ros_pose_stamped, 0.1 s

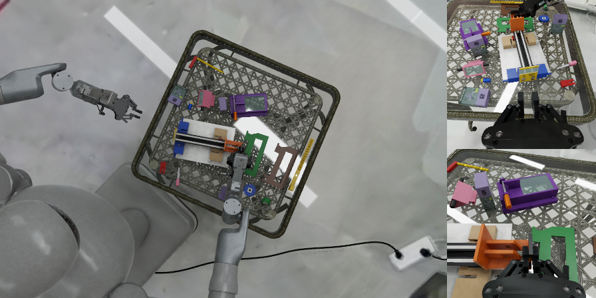R 556 -138 74, 71 49 -50, 57 -82 0, 5. L 382 197 184, 37 -79 -49, -91 -42 -1, 12. Camera 414 -191 1491, 7 7 -99, 71 -70 0
right_pose: {position: {x: 0.5562, y: -0.1377, z: 0.0742}, orientation: {x: -0.826, y: -0.258, z: -0.478, w: 0.150}}
right_gripper: {position: 0.0049}
left_pose: {position: {x: 0.3818, y: 0.1974, z: 0.1836}, orientation: {x: 0.725, y: -0.468, z: 0.427, w: 0.269}}
left_gripper: {position: 0.0118}

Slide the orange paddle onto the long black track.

right_pose: {position: {x: 0.5523, y: -0.1324, z: 0.0742}, orientation: {x: -0.826, y: -0.259, z: -0.478, w: 0.150}}
right_gripper: {position: 0.0000}
left_gripper: {position: 0.0109}
